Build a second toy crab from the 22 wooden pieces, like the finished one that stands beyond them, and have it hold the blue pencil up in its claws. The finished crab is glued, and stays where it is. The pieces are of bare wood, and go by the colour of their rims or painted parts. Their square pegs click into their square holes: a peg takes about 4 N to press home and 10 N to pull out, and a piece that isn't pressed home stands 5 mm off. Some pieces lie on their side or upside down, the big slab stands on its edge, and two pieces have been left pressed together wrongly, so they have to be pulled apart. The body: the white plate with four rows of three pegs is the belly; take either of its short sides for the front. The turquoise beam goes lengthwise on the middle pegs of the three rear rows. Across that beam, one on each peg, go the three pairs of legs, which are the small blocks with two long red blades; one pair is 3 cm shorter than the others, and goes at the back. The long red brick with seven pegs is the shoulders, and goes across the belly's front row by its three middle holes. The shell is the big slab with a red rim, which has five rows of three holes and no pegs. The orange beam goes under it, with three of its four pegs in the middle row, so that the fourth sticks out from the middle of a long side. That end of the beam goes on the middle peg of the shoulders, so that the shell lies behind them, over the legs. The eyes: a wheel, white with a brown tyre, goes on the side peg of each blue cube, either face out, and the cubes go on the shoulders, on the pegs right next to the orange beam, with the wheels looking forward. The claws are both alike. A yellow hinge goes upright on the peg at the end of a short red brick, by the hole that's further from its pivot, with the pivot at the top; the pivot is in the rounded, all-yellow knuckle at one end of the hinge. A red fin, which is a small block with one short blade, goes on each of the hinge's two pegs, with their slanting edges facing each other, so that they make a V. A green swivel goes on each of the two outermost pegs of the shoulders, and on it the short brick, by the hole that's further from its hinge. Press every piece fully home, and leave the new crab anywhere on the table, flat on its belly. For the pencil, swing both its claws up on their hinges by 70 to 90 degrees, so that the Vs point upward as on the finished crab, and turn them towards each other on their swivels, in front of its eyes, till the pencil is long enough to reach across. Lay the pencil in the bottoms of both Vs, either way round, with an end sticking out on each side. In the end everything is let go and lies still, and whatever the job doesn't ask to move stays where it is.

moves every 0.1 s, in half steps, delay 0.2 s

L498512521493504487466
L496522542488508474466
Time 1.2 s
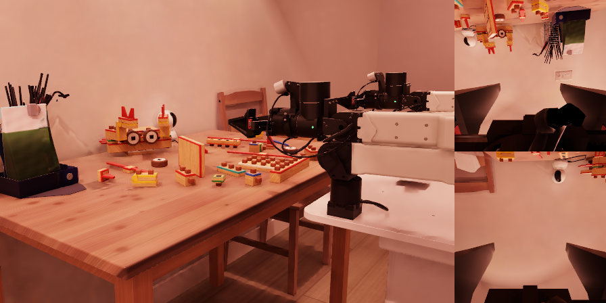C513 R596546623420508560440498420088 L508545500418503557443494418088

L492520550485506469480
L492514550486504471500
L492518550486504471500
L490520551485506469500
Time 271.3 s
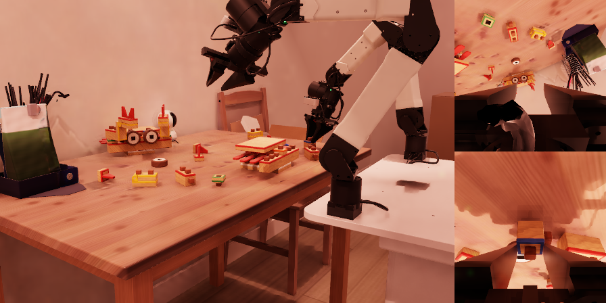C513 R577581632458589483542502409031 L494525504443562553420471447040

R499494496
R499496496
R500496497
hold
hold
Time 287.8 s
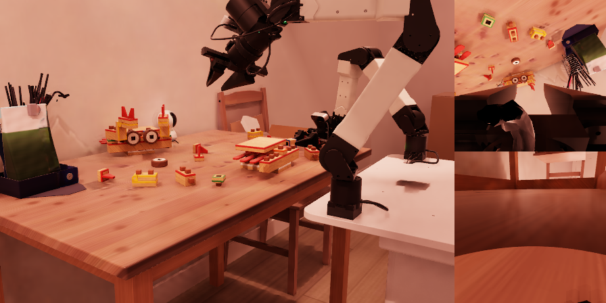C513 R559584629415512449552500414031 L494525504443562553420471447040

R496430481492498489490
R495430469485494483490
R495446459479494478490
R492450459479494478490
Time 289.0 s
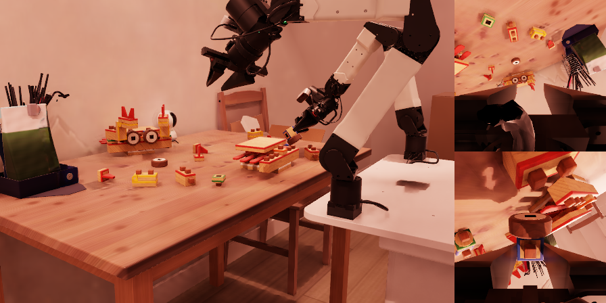C513 R558570614429550450525452416031 L494525504443562553420471447040

R481450457490502475490
R481452457490504475490
R480450455491504474490
R478450456494504475490
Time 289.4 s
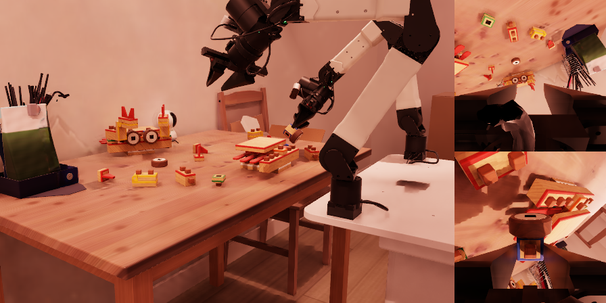C513 R557566608443565451506443418031 L494525504443562553420471447040

R478452456497506475490
R480456455498506474490
R479460454498506474490
R478460452500508473490
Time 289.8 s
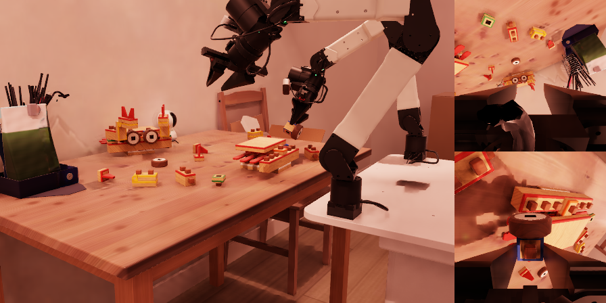C513 R556561600461581455484447417031 L494525504443562553420471447040

R478462449503508473490
R478462449506508474490
R480466448508508474490
R480468448510510476490
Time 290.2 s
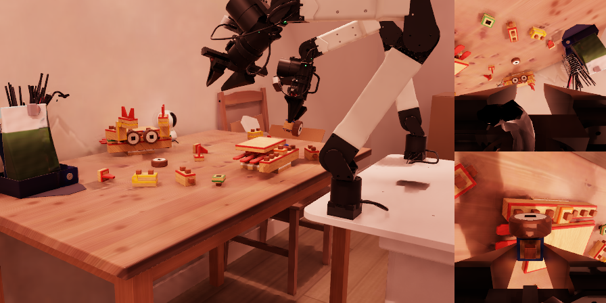C513 R554557593481592464467460415031 L494525504443562553420471447040

R480470448514510478490
R480472448515510479490
R481478447518508480490
R484482447520508480490
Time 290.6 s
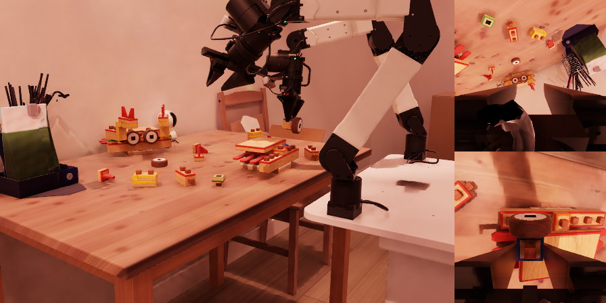C513 R551554587497598478457479412031 L494525504443562553420471447040

R486506453515506487490
R487524462508506494490
R483522470502506499490
R481518474495504506490
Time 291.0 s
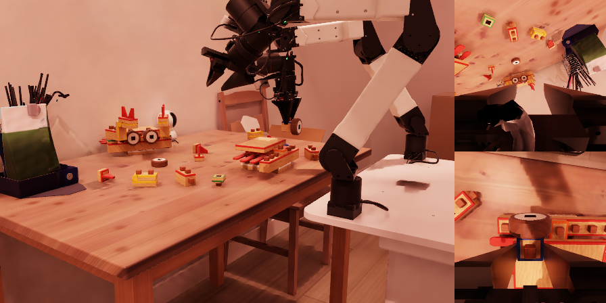C513 R550556580512599495452502412031 L494525504443562553420471447040

R484516477490500510490
R480512480488500511490
R478502479488500511490
R480500480488500511490
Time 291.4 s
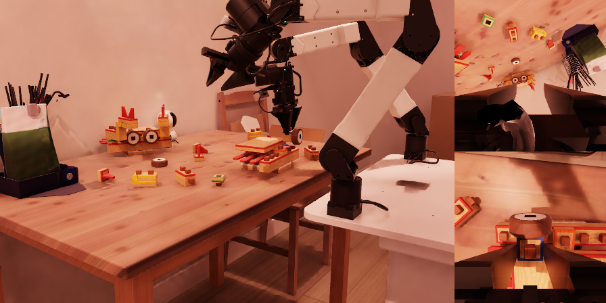C513 R550563579516599500451508413031 L494525504443562553420471447040

R483504480488500511490
R480504480488500511490
R478500479488500511490
R480496480488500511490
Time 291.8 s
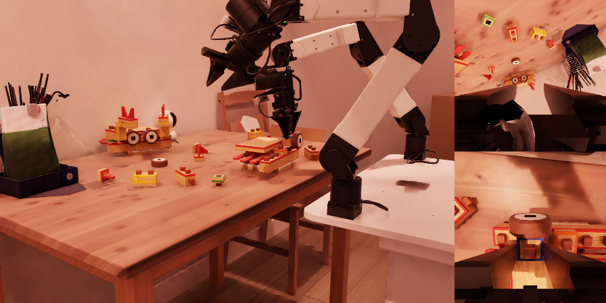C513 R550566579516599500451508413031 L494525504443562553420471447040

R482494478487500509490
R480490480487500509490
R480488480488500511490
R482488478487500509490
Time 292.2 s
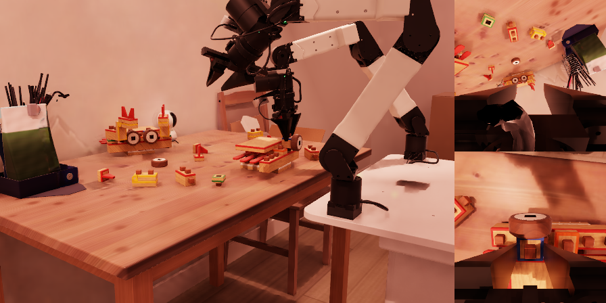C513 R550567579516599500451508413031 L494525504443562553420471447040

R482488478487500509490
R487490482489500508490
R493492490494500505490
R496494495
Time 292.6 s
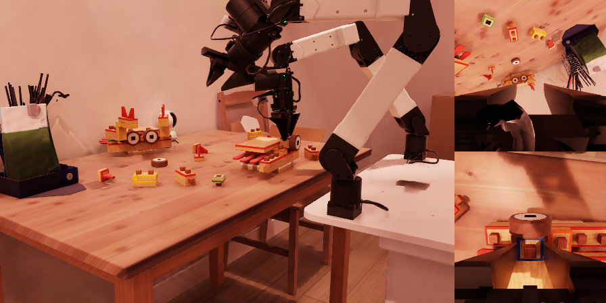C513 R549567577513599497450504413031 L494525504443562553420471447040

R498496497
hold
hold
hold
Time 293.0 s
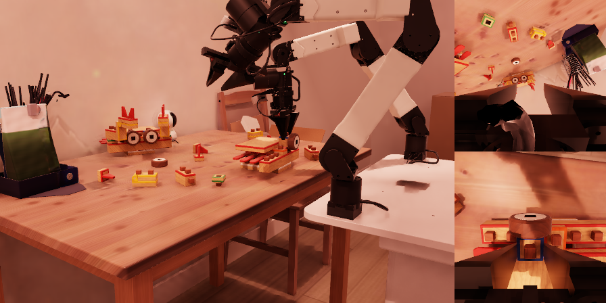C513 R548566576511599495450501413031 L494525504443562553420471447040

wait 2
R499502498
R498504494
R496508495
R498510497
R496510501
R496510501
R497510500
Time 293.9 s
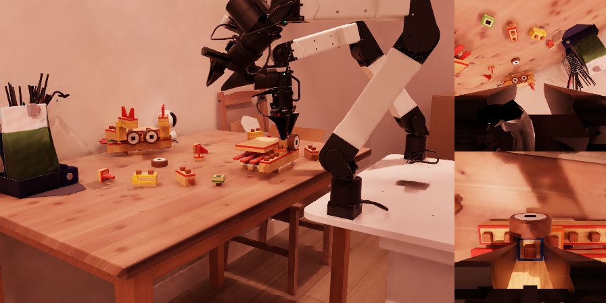C513 R547566576511599495451501413031 L494525504443562553420471447040

R497508500
R497510500
R500510500
R500512500
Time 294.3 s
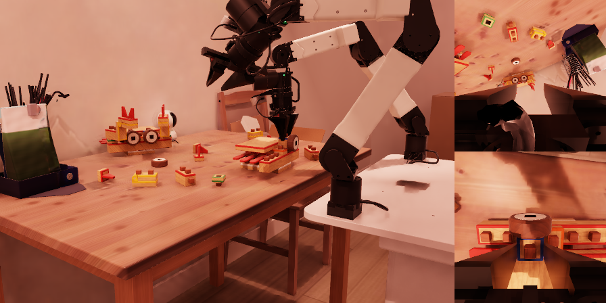C513 R547567576511599495451501413031 L494525504443562553420471447040

R498512501
R497514500
R498514501
R500518500
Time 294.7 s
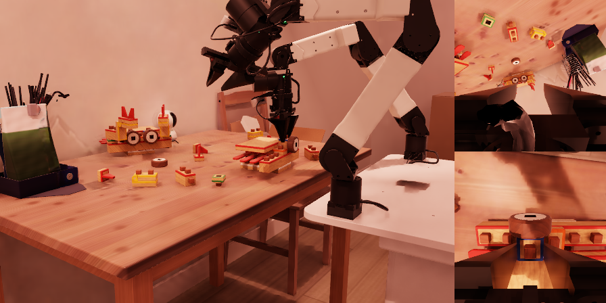C513 R547568576511599495451501413031 L494525504443562553420471447040

R500518500
R500514500
R501510502
R501508502
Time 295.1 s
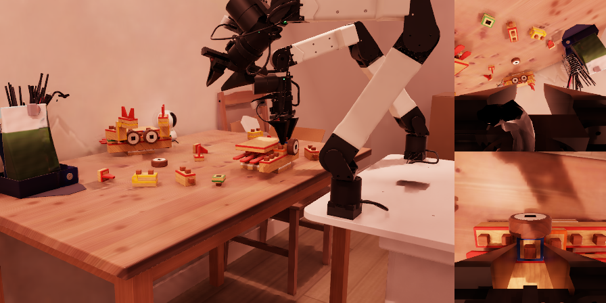C513 R547570576511599495451501413031 L494525504443562553420471447040

R501508502
R501508502
R501508502
R500506500
hold
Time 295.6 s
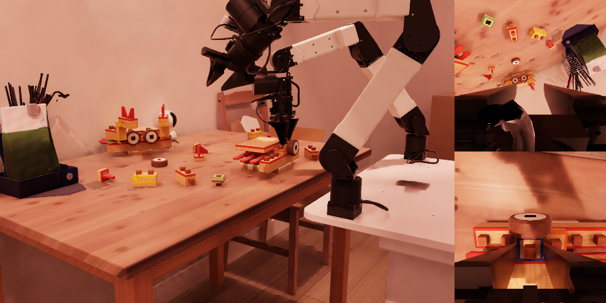C513 R547570576511599495451501413031 L494525504443562553420471447040

hold
R500506500
R500508500
R500508500
R503508500
R501502502
R500498500
R500498500500500500514
R500500500501500502511
R500500500501500502507
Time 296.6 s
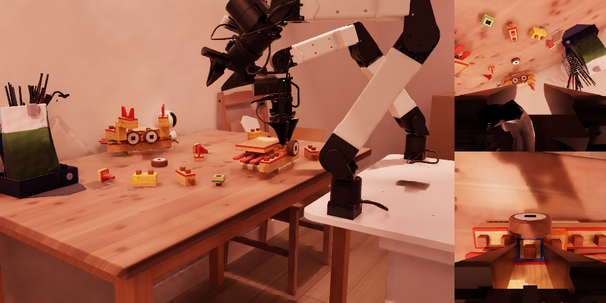C513 R547571576511599495450501413032 L494525504443562553420471447040

R497496500
R497494500
R497494500
R494462505
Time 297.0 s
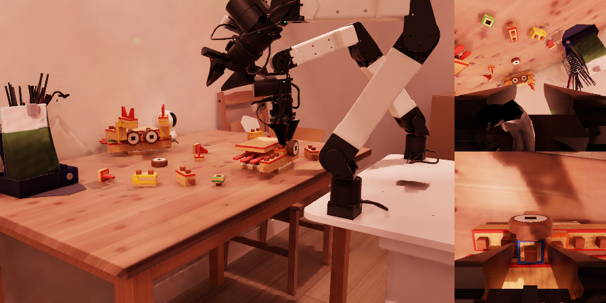C513 R548571576512599495450501413041 L494525504443562553420471447040

R493430510
R491436536500496503500
R493458559500492503500
R488468568502490506500
R492480543501492504500
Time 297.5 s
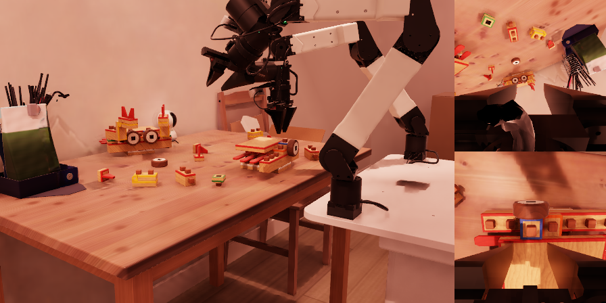C513 R545561580508600494450499413041 L494525504443562553420471447040

R490492544502490503513
R483498559504490505513
R479500577503490508507
R485500555502492506500
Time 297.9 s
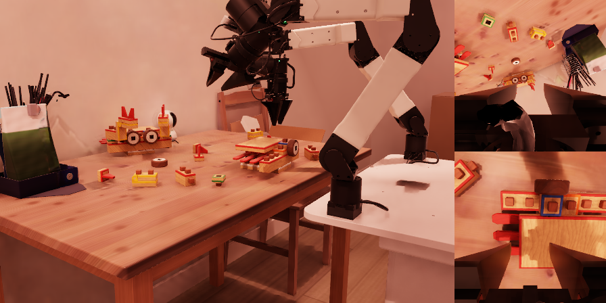C513 R541557591503600495455497411053 L494525504443562553420471447040

R485506551505490506500
R478512558504488509500
R472516574505488511500
R481512556505492506500
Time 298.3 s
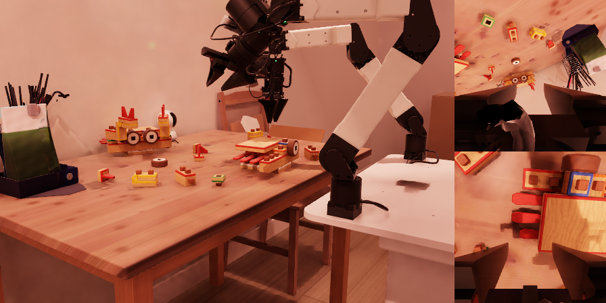C513 R539558603499600496459496409053 L494525504443562553420471447040

R481516548505490506500
R478522555506490508500
R474530570506490508500
R480522551505492506500
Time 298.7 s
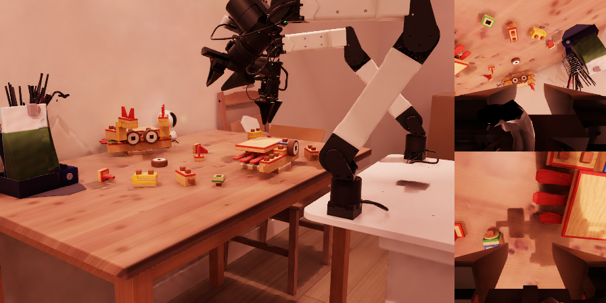C513 R536561614494600499463497407053 L494525504443562553420471447040

R481528546506492505500
R480532547506492505500
R479536550506492505500
R484528543506494505500
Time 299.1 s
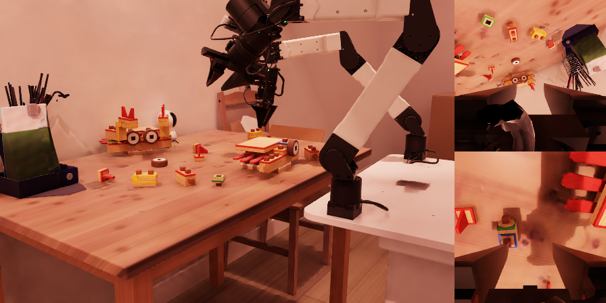C513 R533565623491600502466499406053 L494525504443562553420471447040

R489516525504494505500
R490518517502496503500
R492524513
R492526513
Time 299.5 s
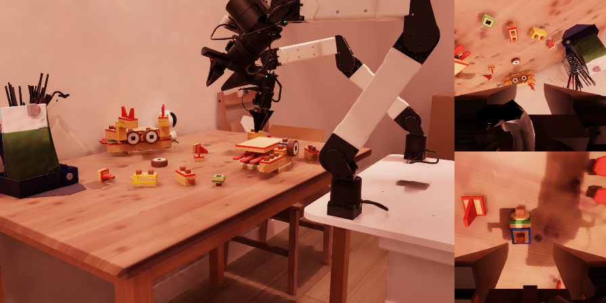C513 R531570630488599504469500405053 L494525504443562553420471447040

R495522514501498502500
R494518512
R493516510
R494516509503496500500
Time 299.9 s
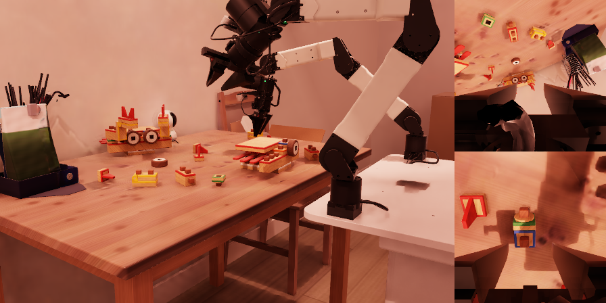C513 R530574632488599504470501405053 L494525504443562553420471447040

R495518511
R496512508
R497510507
R498506504
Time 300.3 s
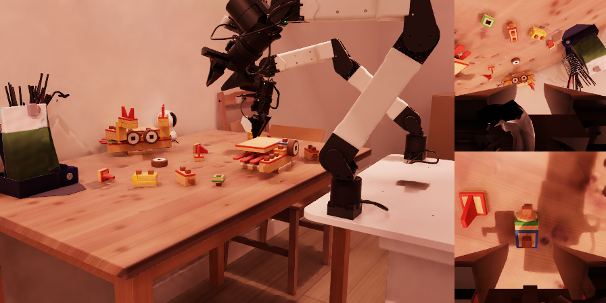C513 R529576633488599505471501404053 L494525504443562553420471447040

R498504504
R498504504
R500504503
hold
hold
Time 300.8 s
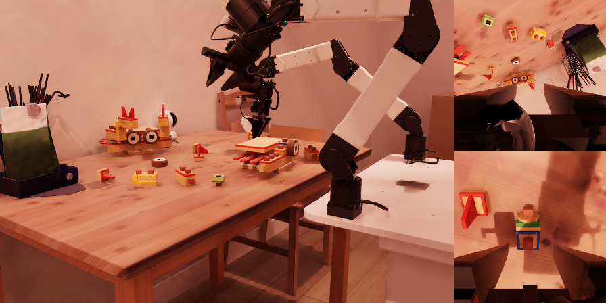C513 R529577633488599505471501404053 L494525504443562553420471447040

hold
hold
R496526501
R491550504
R491552504
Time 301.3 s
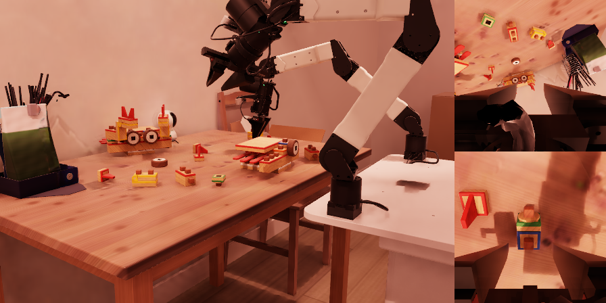C513 R529577633488599505471501404053 L494525504443562553420471447040

R491542504
R490522503
R494514502
R497506500
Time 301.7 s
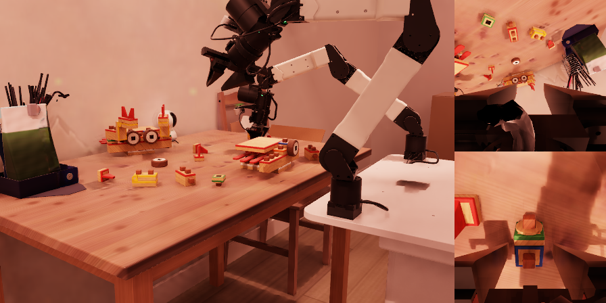C513 R527587634488599505471501404053 L494525504443562553420471447040

R499504498
R500502500500500500466
R500502500500500500466
R500500500500500500479
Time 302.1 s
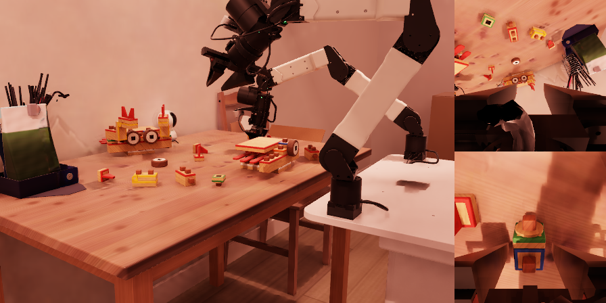C513 R527588634488599505471501404047 L494525504443562553420471447040

R500500500500500500489
R500500500500500500489
R499500498500500500489
R500470497
R502440496
R505446496
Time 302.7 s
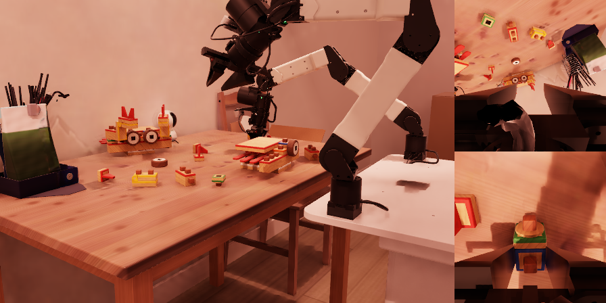C513 R527587634488599505471501404031 L494525504443562553420471447040

R512454489506486495490
R514460482513472491490
R515460477515464487490
R515462477515462487490
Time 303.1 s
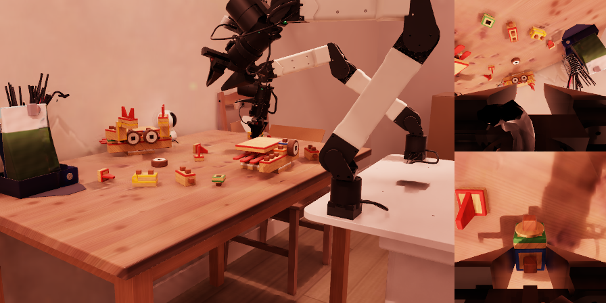C513 R529579633491599508478506403031 L494525504443562553420471447040

R520468480515462487490
R519470482515460487490
R518472480515460487490
R519474479515460484490
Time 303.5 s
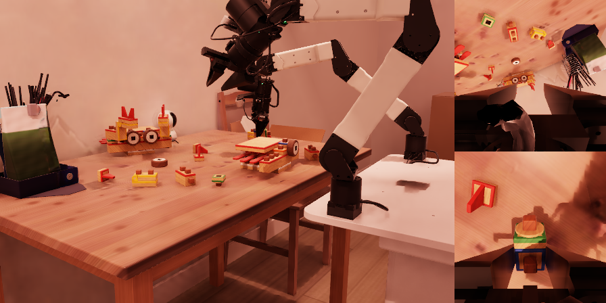C513 R531574631495599514500514401031 L494525504443562553420471447040

R519474479515460484490
R520476480515462484490
R519476482514462485490
R519476482513462483490
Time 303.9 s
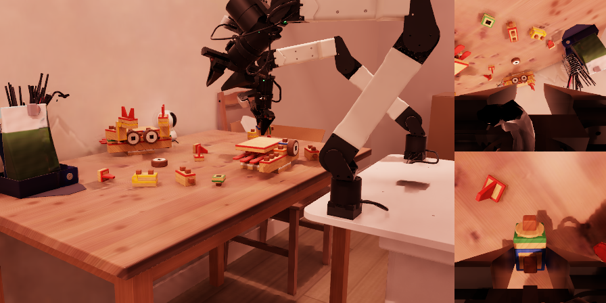C513 R534570628501597524530523407031 L494525504443562553420471447040

R519476482513462483490
R519478479514462482490
R519478479514460482490
R518478480514460482490
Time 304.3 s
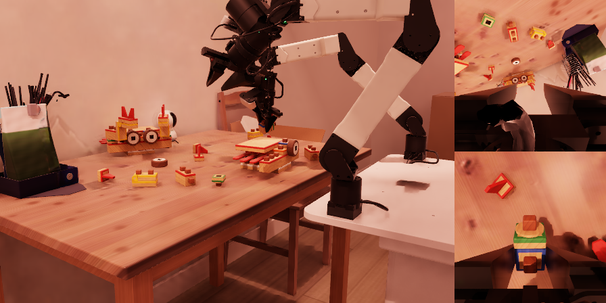C513 R537566625503594533554526420031 L494525504443562553420471447040

R519478482512462482490
R519480482513462481490
R520480480513462481490
R520480480513464481490
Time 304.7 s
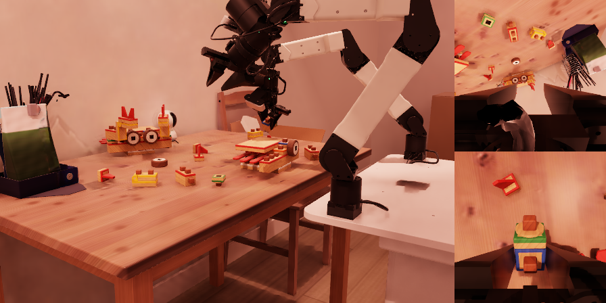C513 R539563622505591542574525438031 L494525504443562553420471447040

R513484488508478487490
R512486489506480488490
R513486491508478487490
R515486487508476487490
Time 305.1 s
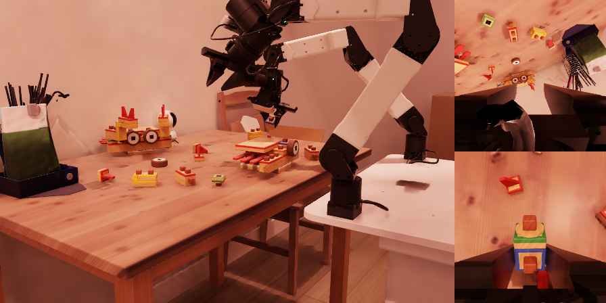C513 R541561620505588548585521452031 L494525504443562553420471447040

R514486485508476487490
R512484489509478489490
R511484487509478489490
R509486491506484491490
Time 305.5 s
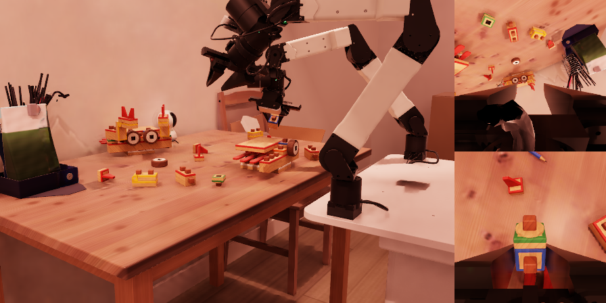C513 R542560618505585553593516466031 L494525504443562553420471447040

R506490495502490496490
R506492498
R503492498
R503492498
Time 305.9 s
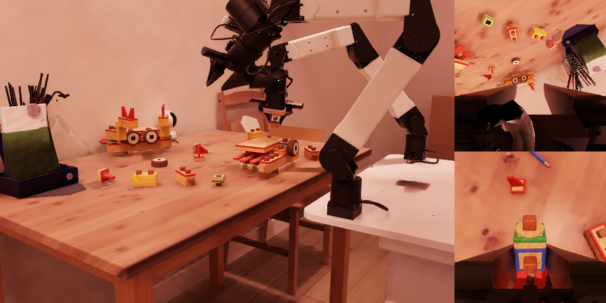C513 R543559617504583556596512475031 L494525504443562553420471447040

R503492498
R503494498
R503498498
hold
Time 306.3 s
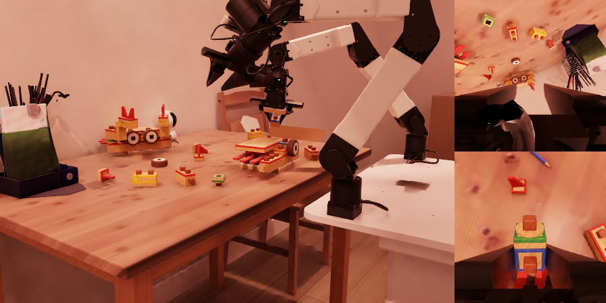C513 R543558617504583556596513475031 L494525504443562553420471447040

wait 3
R505496494506488491490
R511492487510474483490
R514490482512466479490
R514490485514466478490
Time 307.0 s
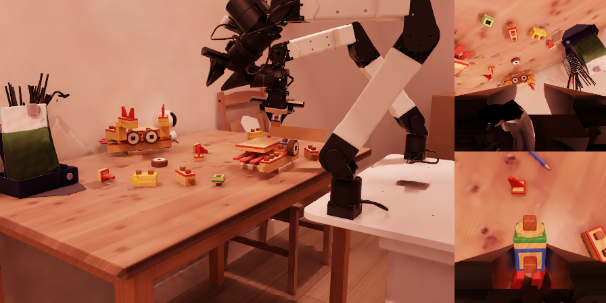C513 R543557616504582557597510480031 L494525504443562553420471447040

R512490486515466479490
R514492485516466478490
R511490485515466479490
R509492486514466478490
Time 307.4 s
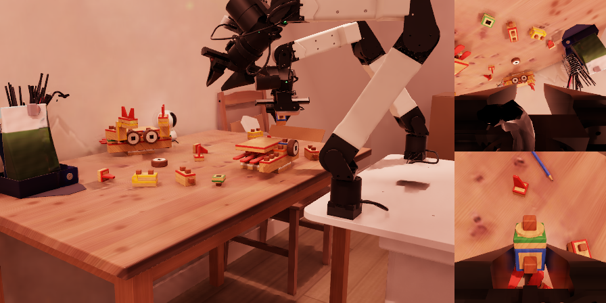C513 R546555613502576565600496502031 L494525504443562553420471447040

R509492486515466477490
R511492485517466475490
R511492485518466477490
R512492486516468478490
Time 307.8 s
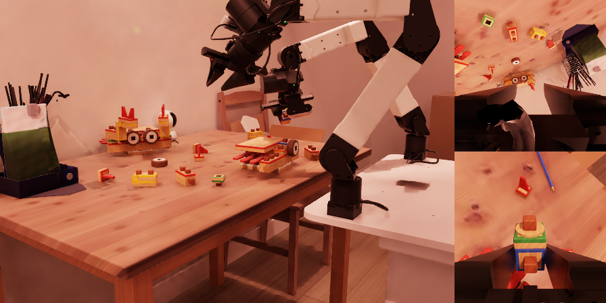C513 R547553609497570571595480523031 L494525504443562553420471447040

R511492487517468475490 L518510522502514496510
R509492486517468475490 L535518541504526492510
R511492485518468474490 L548524556506536488505
R511492485520468476490 L552526558508538487500
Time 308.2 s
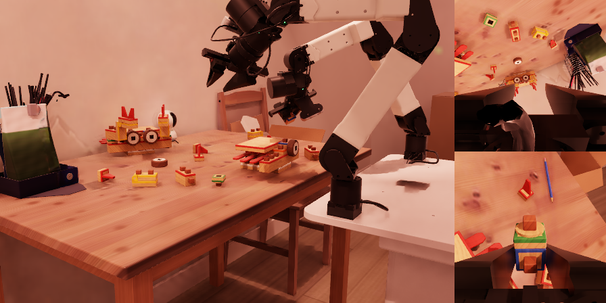C513 R549552605492563577585463539031 L495526505446563556418473450047

R507494493514480485490 L534518537506526491500
R505494494513480483490 L534516537504526492500
R510494490515476479490 L542520548506532491500
R507496490513482483490 L533514538505524494500
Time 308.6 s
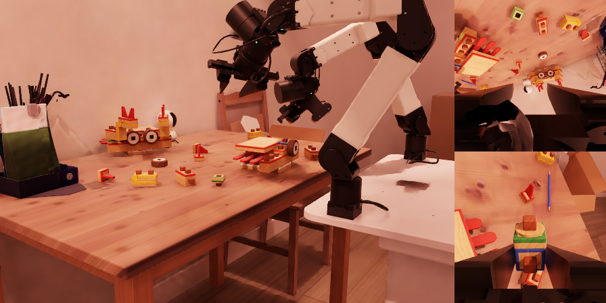C513 R551551602486558581571449548031 L503531514462564567408481467049

R506496491514482485490 L533514538507526493500
R510496490518476480490 L542518548507532490500
R507496493513482483490 L534514537506524491500
R506494491515482484490 L534512537507524493500
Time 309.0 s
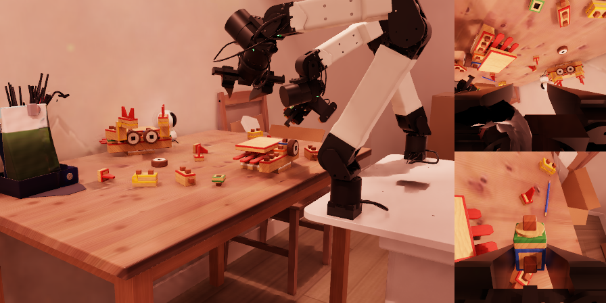C513 R553551599481552583556436553031 L511535523481563575402489485049

R510494490519478479490 L542516548509530491500
R509496491515482484490 L534514537507526493500
R507494493515482484490 L534514537506526491500
R507494490520478480490 L544518547507530490500
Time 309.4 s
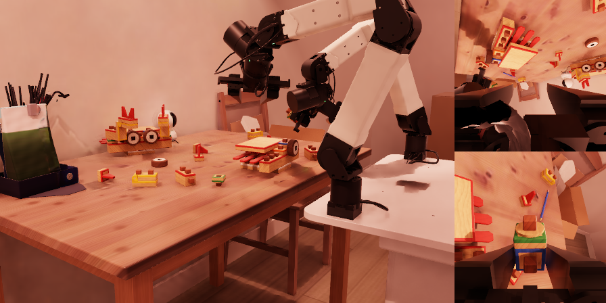C513 R554551596477548585544428553031 L517538530495561579400494499049

R506496491515482484490 L537512537507524493500
R506496491517482483490 L537512537509524491500
R509494489520478480490 L544516547509530489500
R507496490517482483490 L536514536507524490500
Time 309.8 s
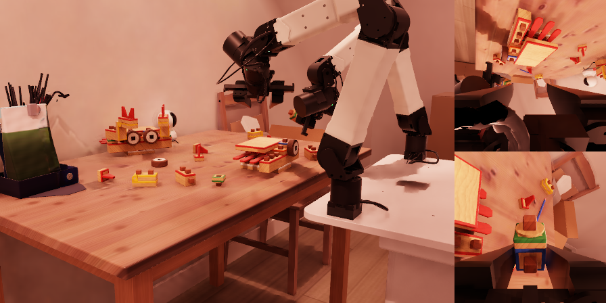C513 R555551593472543586531419550031 L523541537511559580401500514049

R506494491517482483490 L534512537507524490500
R507496490522480479490 L544514547509530489500
R506496491518484484490 L537512537507524490500
R507496493520484483490 L537510537509524489500
